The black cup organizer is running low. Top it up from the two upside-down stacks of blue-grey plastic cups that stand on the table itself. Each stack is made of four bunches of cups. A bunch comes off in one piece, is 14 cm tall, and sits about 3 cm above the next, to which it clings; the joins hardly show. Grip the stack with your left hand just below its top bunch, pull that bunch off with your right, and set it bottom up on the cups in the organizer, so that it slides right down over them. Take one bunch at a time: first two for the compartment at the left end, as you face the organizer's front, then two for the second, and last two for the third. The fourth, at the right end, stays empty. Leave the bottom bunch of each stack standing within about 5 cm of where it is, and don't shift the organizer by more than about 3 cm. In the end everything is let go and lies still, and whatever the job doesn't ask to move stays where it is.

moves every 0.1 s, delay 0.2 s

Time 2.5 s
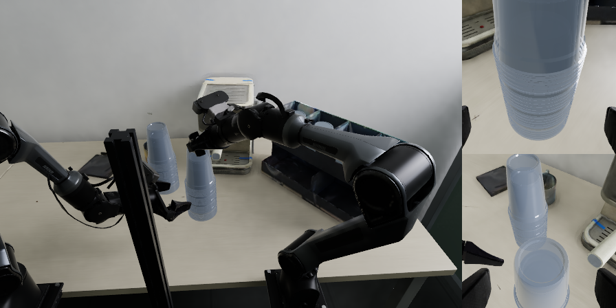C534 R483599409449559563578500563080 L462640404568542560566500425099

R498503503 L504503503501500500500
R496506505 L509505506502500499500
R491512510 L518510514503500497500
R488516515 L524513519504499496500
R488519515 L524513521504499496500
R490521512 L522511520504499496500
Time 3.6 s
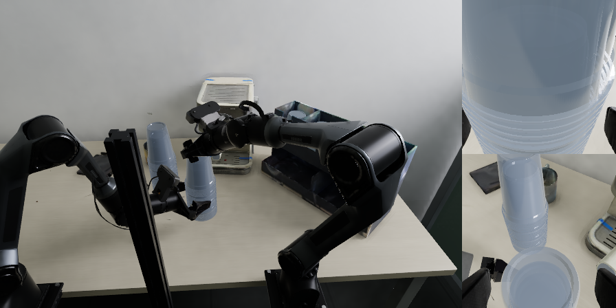C534 R477609416449559563578500563080 L475648414571533562566500425099

R498507500 L503501504
R499504498
R500503498
R500503498 L499499502
R500504498 L499499502
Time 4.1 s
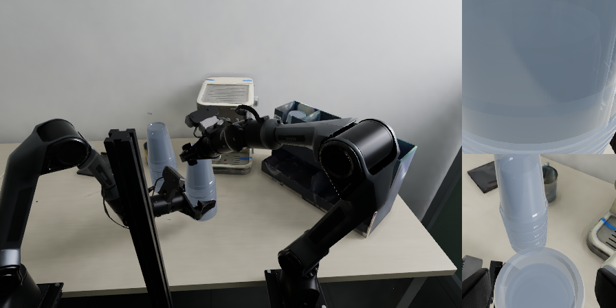C534 R476612417449559563578501563080 L478650416572531562566500425099

R500503498
hold
hold
hold
hold
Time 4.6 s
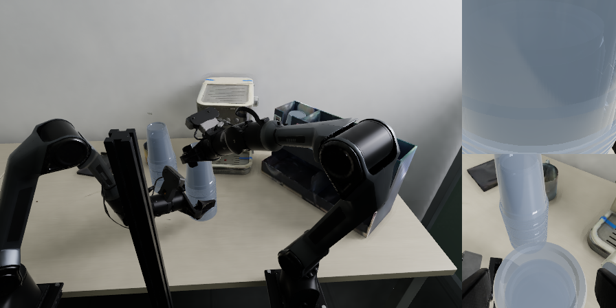C534 R477613417449559563578501563080 L478650416571531563566500425099

R500499500500500500460 L500500500500500500460
R500499500500500500460 L500500500500500500460
R500499500500500500460 L500500500499500500460
R500499500500500500460 L500500499499500500460
R501494500500500500460 L500500499500500500460
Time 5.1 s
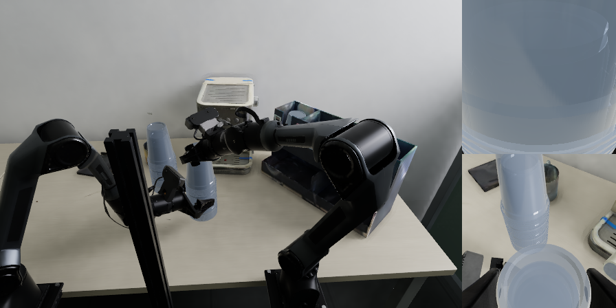C534 R476613417449559563578501563064 L478650416571531563566500425090

R501489500500500500460 L500500499
R501481500
R502473501500501500490
R504451503501502501490
R506429506503503502490 L498501501
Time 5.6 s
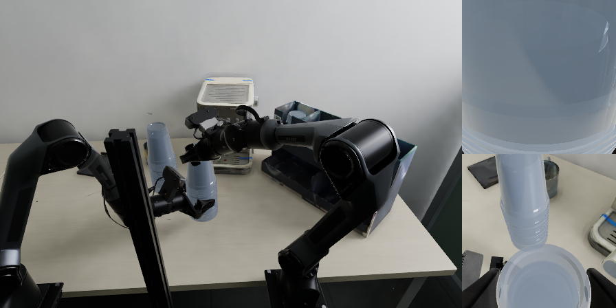C534 R477612416450561561578501563064 L479649416571530563566500425090

R510409509505505504490 L497505501
R517409510503508502490 L498503501
R539428518502518501490
R559444526502527501490
R575464534501534501490
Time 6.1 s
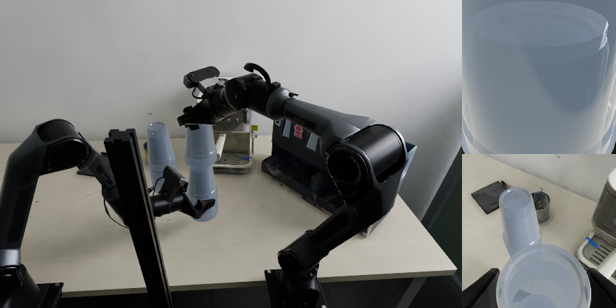C534 R479585419452559565581501559064 L478649416571531563566500425090

R581473536502538501490
R583479538503539501490
R583483540503540501490
R582488542503539500490
R582490542503538500490
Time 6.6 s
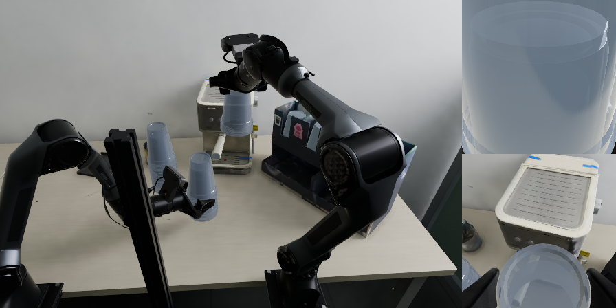C534 R507571433486556582599501516064 L478649416571531563566500425090

R581492543503537499490
R580493544504535499490
R575495546504532499490
R570497548504529499490
R550498542503521499490
